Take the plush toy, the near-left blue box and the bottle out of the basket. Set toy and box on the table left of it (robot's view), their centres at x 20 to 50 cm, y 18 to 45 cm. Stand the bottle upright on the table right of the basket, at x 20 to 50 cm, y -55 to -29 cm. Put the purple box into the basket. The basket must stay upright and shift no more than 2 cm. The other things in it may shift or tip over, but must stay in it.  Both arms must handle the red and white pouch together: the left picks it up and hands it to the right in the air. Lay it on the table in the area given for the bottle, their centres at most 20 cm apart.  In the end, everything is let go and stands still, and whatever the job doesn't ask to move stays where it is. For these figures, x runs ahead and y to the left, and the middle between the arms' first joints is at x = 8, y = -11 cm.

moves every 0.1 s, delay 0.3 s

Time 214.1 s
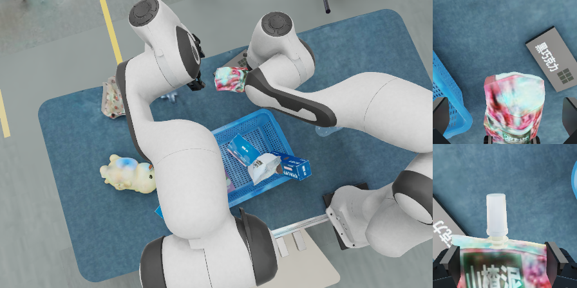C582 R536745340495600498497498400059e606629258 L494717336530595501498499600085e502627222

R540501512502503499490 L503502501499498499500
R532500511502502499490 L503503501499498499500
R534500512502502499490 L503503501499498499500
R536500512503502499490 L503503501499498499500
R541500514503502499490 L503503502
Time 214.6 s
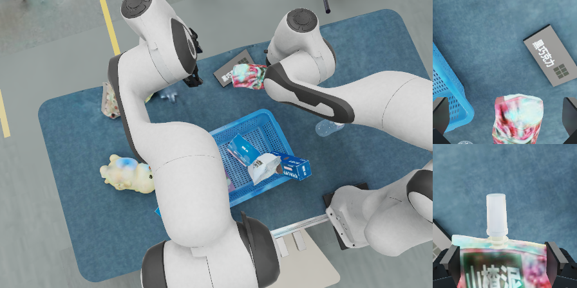C582 R550745343495600498494498400059e611627256 L493710336530595502498499600085e502627220

R532500511502502499490 L503503502
R535499512502503499490 L503503502
R536499513502503499490 L503503502
R541499514503503499490 L503503502
R533499513503502499490 L502502502
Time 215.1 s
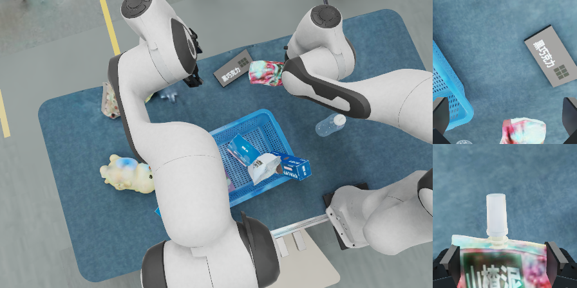C582 R564746346496600498493498400059e616626255 L493711336530595502496500600085e502627220

R535501511502502499490 L501501502
R537502509502502499490
R541503510502503499490 L500499502
R546506507502503499490 L500499502
R548508504502503499490 L500499502
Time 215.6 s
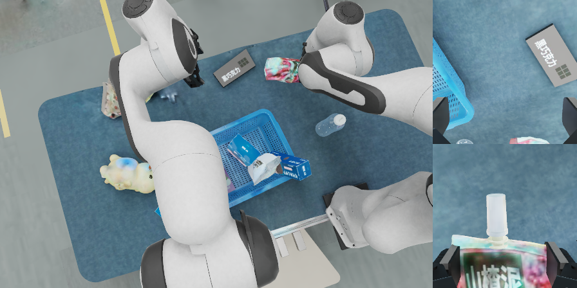C582 R579747348496600498491497400059e620625254 L494712336530595501496500600085e502627221

R545509501502503499490
R543511497503503499490
R541513493503503498490
R540514491503503498490
R540516488502503499490
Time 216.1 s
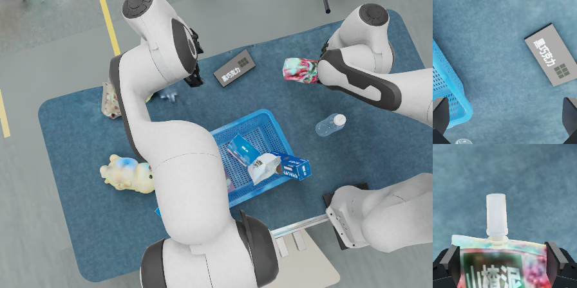C582 R594751349496600498488497401059e624625253 L494711337531595501496500600085e502627221

R540517486502503499490
R540518486502503499490
R529512491502502499490
R529512491502502499490
R530512491502502499490
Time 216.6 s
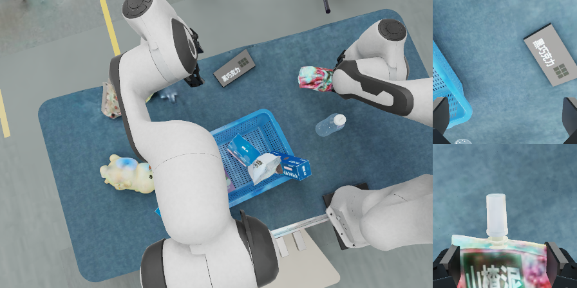C582 R611759342497600498485498401059e627625252 L494711337531595501496500600085e502627221

R536515489503502499490
R530511493502502499490
R531514492502503498490
R530517493502503498490
R530519494502502498490
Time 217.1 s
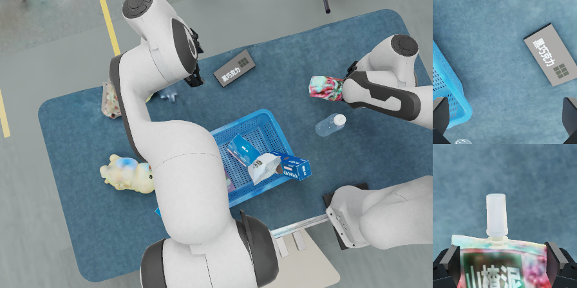C582 R621765336497600498484498401059e629624251 L494711337531595501496500600085e502627221

R529529495502502498490
R526538497501502498490
R520535502501503498490
R517543505500502496490
R513547508500502496490
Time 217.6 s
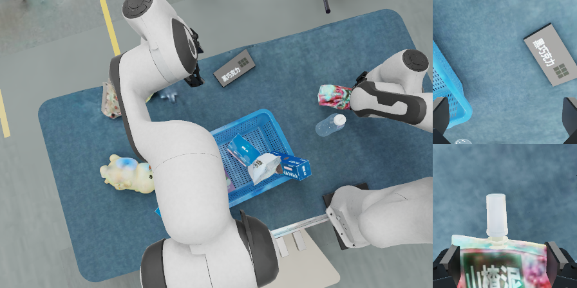C582 R630772330495600500483499401059e630625254 L494711337531595501496500600085e502627221

R510540510500502496490
R508530512499502496490
R507518515499502496490
R505509518501502498490
R504504519
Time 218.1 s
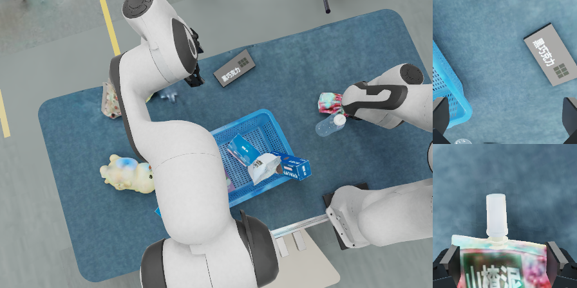C582 R633784326496600500482499402059e624628263 L494711337531595501496500600085e502627221

R503503518
R503504516
R503504514501502498526
R503505509500501498526
R502498505499501499526
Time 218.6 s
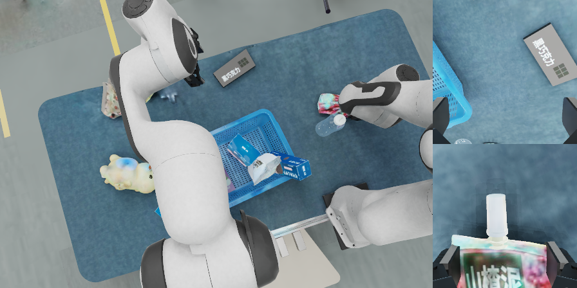C582 R634786328497600500482499402059e623630268 L494711337531595502496500600085e502627221

R501490501499501499519
R500474499499501500505
R498461496
R494453494
R489459491500501503500
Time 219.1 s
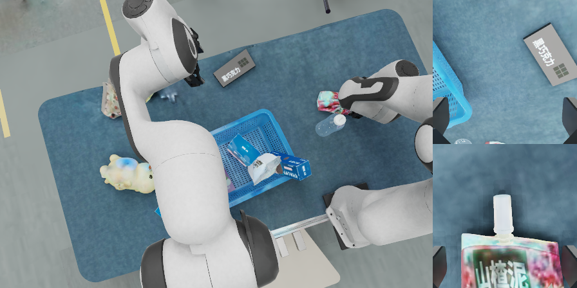C582 R636786332499600501481501402085e622631269 L494711337531595502496500600085e502627221

R488462489500501504500
R489467485500501503500
R490472483
R491475482
R492478482
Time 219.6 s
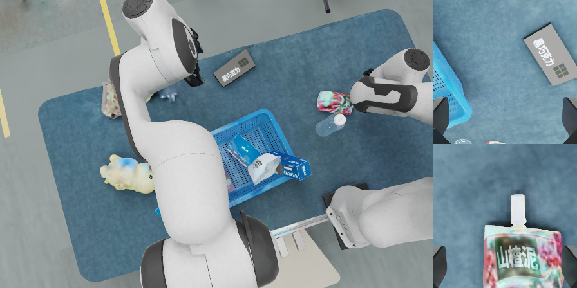C582 R637775335500600501481501402085e627627259 L494711337531595502496500600085e502627221

R494481482
R496483482
R497484482
R498484483
R497485483
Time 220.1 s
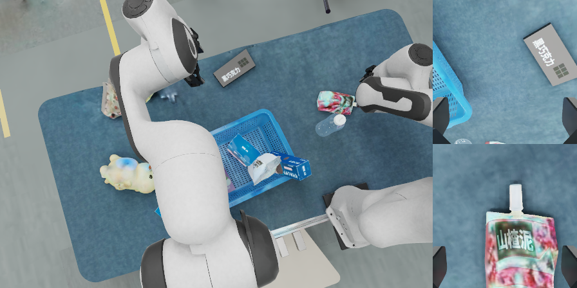C582 R635769335500600501481501402085e631625252 L494711337531595502496500600085e502627221

R497487483
R497490483
R497492483
R497494483
R497494483
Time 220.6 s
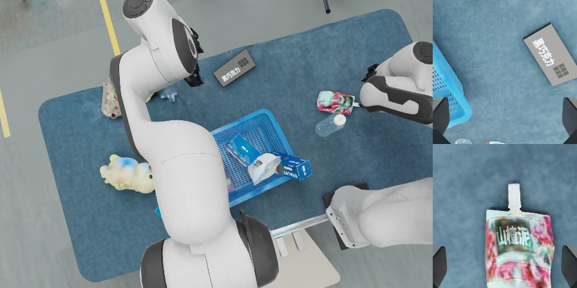C582 R636765335499600501481501402085e633624249 L494711337531595502496500600085e502627221

R496494483
R496493486
R496492492
R498492497
R499494501
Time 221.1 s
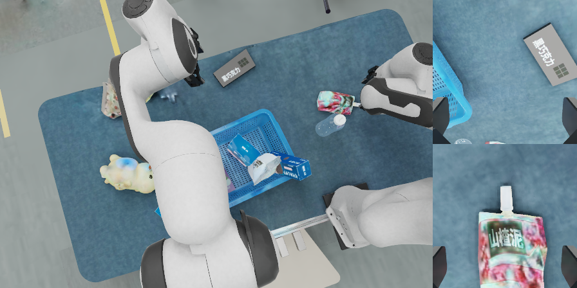C582 R635766331500600499480499402085e635624247 L494711337531595502496500600085e502627221

R501497503
R501500503
R501502502
R501503502
R501503502
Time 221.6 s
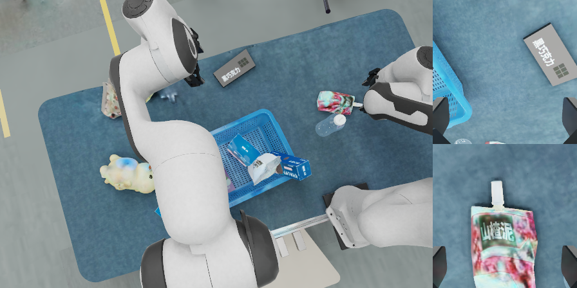C582 R634763330498600501480500402085e637624242 L494711337531595502496500600085e502627221

R501503502
R501503502
R501503502
R501503502
R501503502
R501502502
R501501503
R500500504
R500499504
R499499503
R498500501
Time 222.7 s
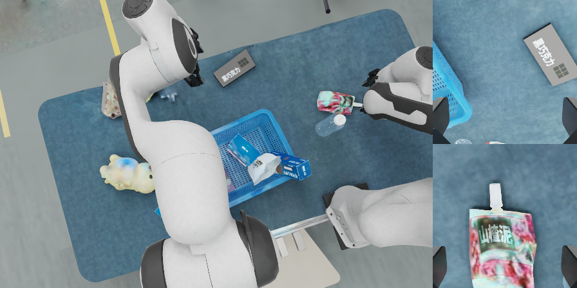C582 R635764330498600500480499402085e637624243 L494711337531595502496500600085e502627221

R498500500
R498500500
hold
hold
hold
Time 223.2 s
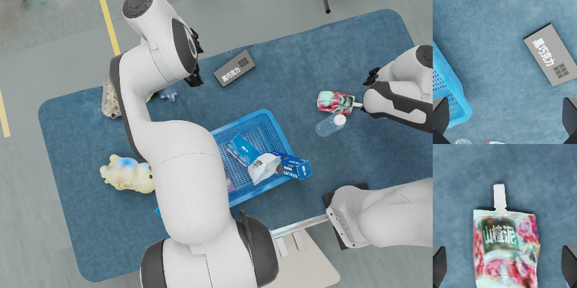C582 R635764331499600500480500402085e636624243 L494711337531595502496500600085e502627221

hold
hold
hold
hold
hold
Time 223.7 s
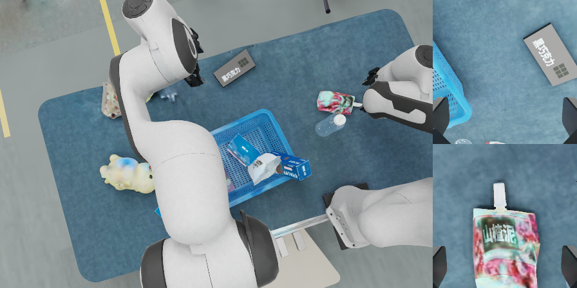C582 R635764331499600500480500402085e636624244 L494711337531595502496500600085e502627221

hold
hold
hold
hold
hold
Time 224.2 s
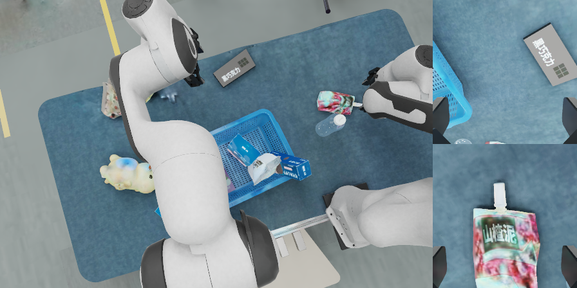C582 R635764331499600500480500402085e636624244 L494711337531595502496500600085e502627221

done
